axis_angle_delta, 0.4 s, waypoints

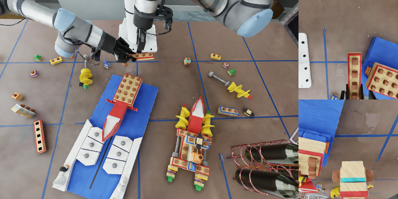R 322 -18 182, 0 79 -62, -100 1 0, 32. L 323 10 247, 0 -15 -99, 100 -1 0, 47. Camera 795 8 705, -42 7 -91, 6 100 5

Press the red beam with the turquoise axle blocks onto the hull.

right position: 0.0 0.0 0.0; gripper: 0.0
left position: -0.1 0.2 -4.9; rotation: -0.89 0.16 -0.42 0.6; gripper: 4.8
